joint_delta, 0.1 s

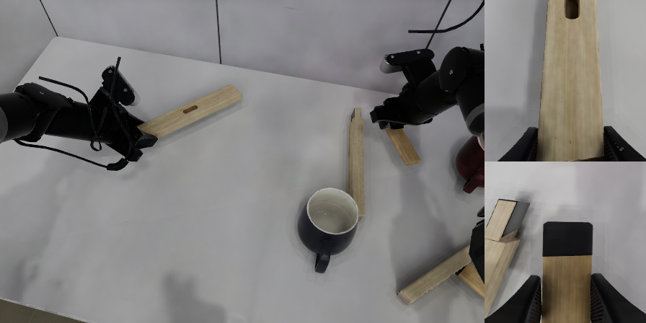R joints 9 137 -128 8 63 -23, 558 -184 51, 33 21 -92, 48 -87 -3, 28. L joints 7 101 -57 -59 30 92, 420 256 46, 53 -38 -76, -63 -78 -5, 34. Camera 30 -29 625, 54 14 -83, 25 -97 0

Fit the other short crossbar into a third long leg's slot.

R529397580517515505472 L419390491736474310466
